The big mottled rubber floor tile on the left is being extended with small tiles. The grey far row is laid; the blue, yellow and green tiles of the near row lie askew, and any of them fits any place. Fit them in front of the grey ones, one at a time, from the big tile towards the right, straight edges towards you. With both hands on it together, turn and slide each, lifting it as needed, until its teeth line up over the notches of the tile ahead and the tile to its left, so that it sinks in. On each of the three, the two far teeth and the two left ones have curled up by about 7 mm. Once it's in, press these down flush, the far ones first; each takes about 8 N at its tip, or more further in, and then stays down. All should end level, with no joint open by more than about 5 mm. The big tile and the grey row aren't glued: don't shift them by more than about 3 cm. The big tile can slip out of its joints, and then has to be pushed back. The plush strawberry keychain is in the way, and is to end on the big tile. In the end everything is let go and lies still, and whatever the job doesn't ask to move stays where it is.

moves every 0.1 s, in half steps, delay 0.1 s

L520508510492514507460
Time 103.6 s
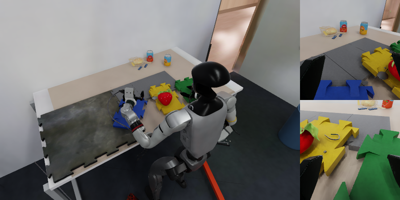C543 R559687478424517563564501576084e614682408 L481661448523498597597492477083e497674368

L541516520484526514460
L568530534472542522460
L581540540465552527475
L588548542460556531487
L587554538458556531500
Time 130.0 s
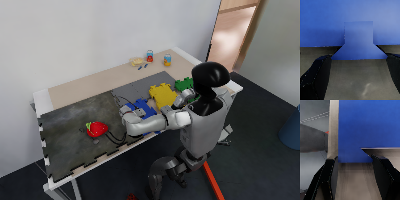C543 R521701415444578472446492584041e584660446 L481698404521596520553506416065e486632356

R504488501501502496490 L503494501500500494490
R506478500499502492490 L505490503501500491490
R504472501499500492490 L504486501501500491490
R506468500502500493490 L504480501502500493490
R509468501503502495490 L508478504504502494490
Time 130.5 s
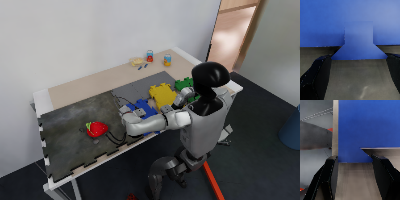C543 R522699415449581472446495584041e583659446 L483698404526595519553502415065e486632357

R515474501 L514480504
R520482502 L520484504
R518488502 L518488504
R511490502 L512488504
R503490503 L504488505
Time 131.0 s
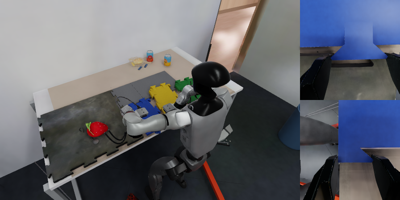C543 R527697415451583472446496584041e584659446 L487696404529594519553501415065e487631356

R499490503 L499488504
R497492503 L497490505
R494492502 L495490504
R494492502 L495490504
R494492502 L495490504
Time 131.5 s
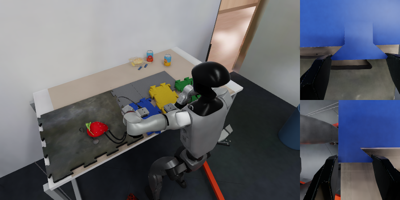C543 R527696415451583473446496584041e585659446 L488696404528594519553501415065e487631356

R494492502 L495492504
R496494501 L497494503
R498496501 L497496503
L499498503
hold
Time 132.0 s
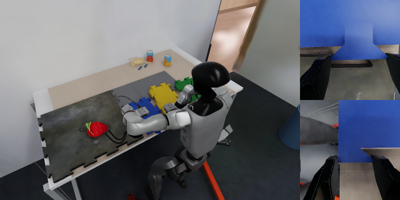C543 R527696415450582473447495584041e584658446 L487695404528594520552503415065e487630356

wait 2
R488504496496502499490 L487504498497502499490
R475508489493502498490 L475508494493502498490
R475514494493502498490 L474514492493502498490
R482518498495502497490 L482516496493500498490
R491512499 L492512496
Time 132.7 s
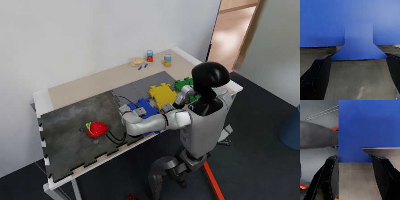C543 R524697414450582471447498585041e582659446 L484696403529594517552500414066e486632357

R497508499 L497510497
R497504499 L499506496
L499504498
L501504497
L501504497
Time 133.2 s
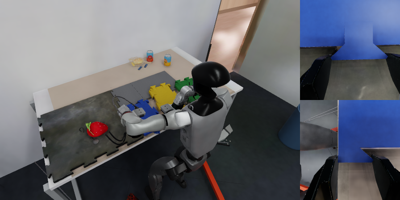C543 R523698414450582470448500585041e581659446 L483697403530594516552498414065e486633357

hold
hold
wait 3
R498502501 L498504501
R496506499 L496506501502500499490
R494506500 L492506501
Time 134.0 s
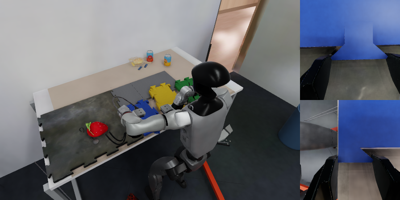C543 R523698414451582470447500585041e581659445 L483698403530594516552498414065e486633357

R490506501 L489504499
R492506503 L492506503500500500490
R495508504 L494508502
R498512501499500503490 L498508501499502503490
R500512500497500505490 L500508500497502503490
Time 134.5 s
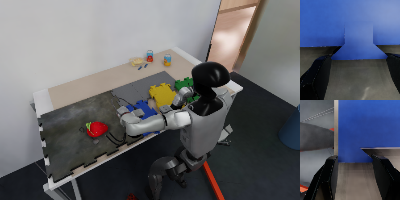C543 R521700414451582470448499585041e581660445 L481699404529594516552499414065e485635358

R501510497 L501506497
R501506497 L502504499
R502498499500500500519 L503500497498500501514
R502494499500500500519 L503498497498500501512
R501472497500500500517 L502474499500500500510
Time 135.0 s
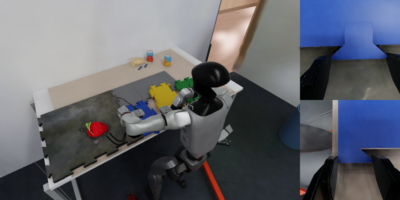C543 R521701414448580470448498586049e582660445 L481699404528595516552499414071e485635359

R509456495 L503454495
R529446511 L499450517502490493500
R547444526498502494500 L499458540506478487500
R577468560501506496500 L490478577513462481460
R597488575501506496500 L482488595518450479460
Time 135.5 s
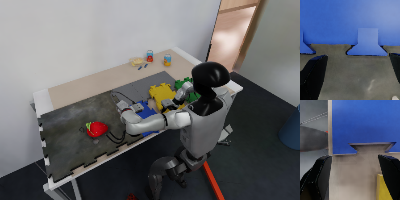C543 R524691420446580473451496587059e586655447 L480691409528594522558502418070e485633360

R607504592504508499500 L476496610521444476460
R603504585503504501500 L470496610522440478463
R601508586503504503500 L470496611522440478475
R602508590505504503500 L470496610522440478491
R583506577504504501500 L474494591519450481500
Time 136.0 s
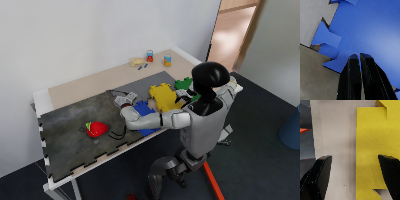C543 R547691441444581481459493591059e614645444 L475691434527583548586503448003e483641371

R564502563503504501500 L478494571516460484500
R534502533 L488494538509478490500
R522504516 L498496518504492494500
R510504503 L504494505
R511506502 L508496504
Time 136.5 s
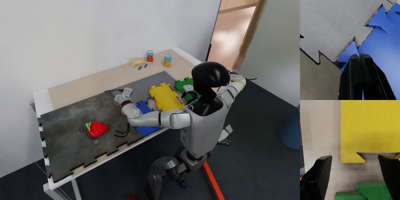C543 R556691451442580484460489591059e622640439 L470690445519578560595500470002e484645379

R513506502497504497500 L510496503
R513506500497504497500 L510496503
R508504499 L508496504
L505498503
L503498503
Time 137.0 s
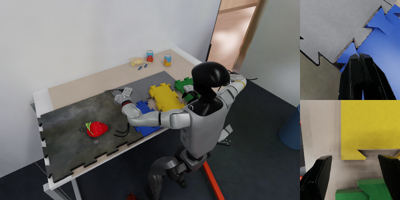C543 R557691451443580484461490591059e622639439 L471690445520577560595499469002e484645379

hold
hold
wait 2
L528512526
L555526551
L576534567500502500500
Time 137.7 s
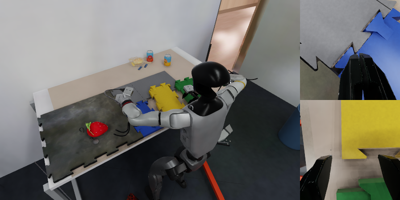C543 R558691451443581484461491592059e622639439 L474691448521577561595499468002e485646381

L572536569
L543540540
L513546508494498502500
L490558472484494503500
L497574453473494501500
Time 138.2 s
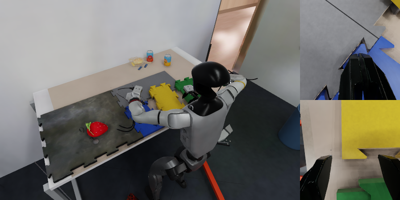C543 R558691451443581484461491592059e622639439 L485697459523575561594498467002e489651389

L498570452473494501500
L497562454475496500500
L499514479488500502505
L501470502501504504505
L464466482
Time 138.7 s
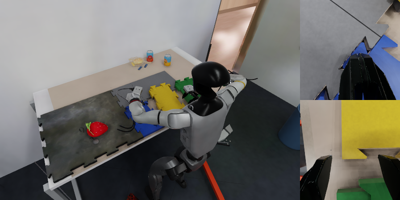C543 R558691451443581484461491592059e622639439 L485699458522577560595498468002e489651389

L430468467
L405488450
L398508444
L432530455497500503500
L463546466492498503500
